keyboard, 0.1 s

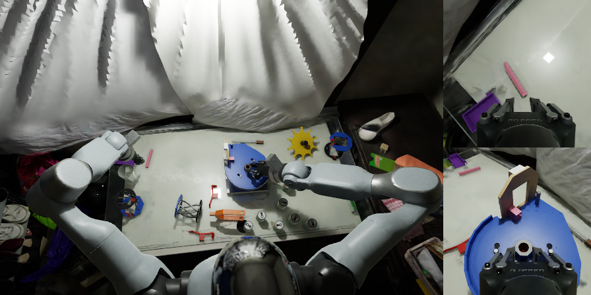R 114 1101 472, -50 75 43, 65 -1 76, 30. L -385 1124 522, 5 97 26, 76 13 -64, 29. Camera 1230, 0 89 46, 100 0 0

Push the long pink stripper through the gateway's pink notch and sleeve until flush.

R> x30 L> d1 f6 s1 k1 q4 l1 x1
